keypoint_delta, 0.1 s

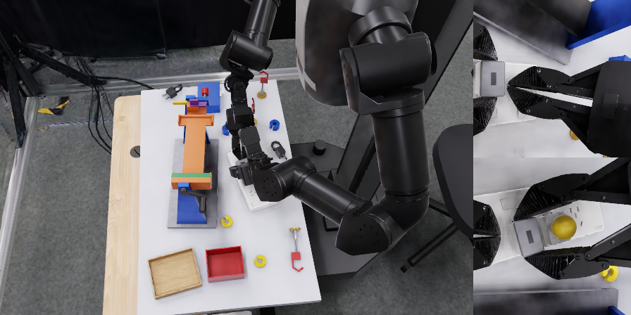R 12 1155 728, 4 88 -47, -100 0 -10, 0. L 15 1142 691, -23 77 60, 94 0 35, 40. Camera 1192, 0 85 53, 100 0 0

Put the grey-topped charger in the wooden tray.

R500502500500500502500500502 L500485499489500498511500506
